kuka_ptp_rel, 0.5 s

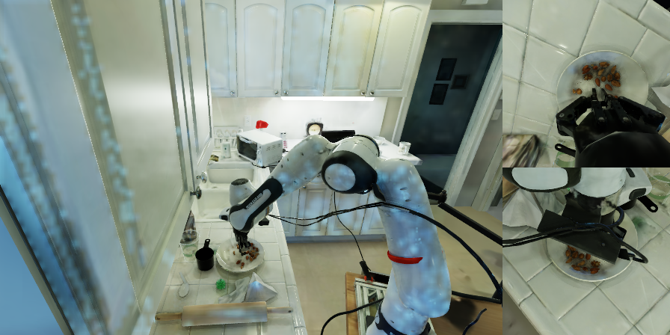R joints -14 25 -5 -117 4 142 -64, 559 -197 24, -1 -1 -100, -67 74 0, 17. Camera 286 568 792, 27 -87 -41, -96 -29 0

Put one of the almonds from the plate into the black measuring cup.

PTP_REL {A1 -0.66, A2 -0.18, A3 -0.03, A4 -1.00, A5 0.06, A6 0.81, A7 -0.78}
GRIP(17.8)
